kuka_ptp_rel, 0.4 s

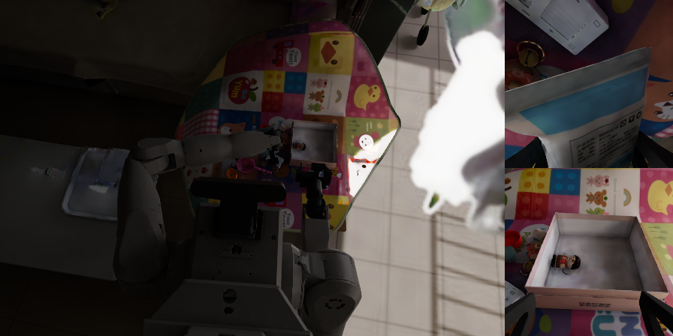R joints 31 -4 -2 126 -3 -27 -1, 445 -253 129, 93 -3 -37, -2 -100 3, 89. L joints 60 22 -90 -93 -54 5 80, 564 -60 96, 42 9 -90, -28 96 -3, 64. Camera -18 -38 1322, 35 2 -94, 6 -100 0

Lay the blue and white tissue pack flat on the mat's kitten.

R: GRIP(89.2)
L: PTP_REL {A1 0.96, A2 3.59, A3 1.17, A4 -1.09, A5 2.71, A6 -3.77, A7 -1.31}
L: GRIP(58.2)
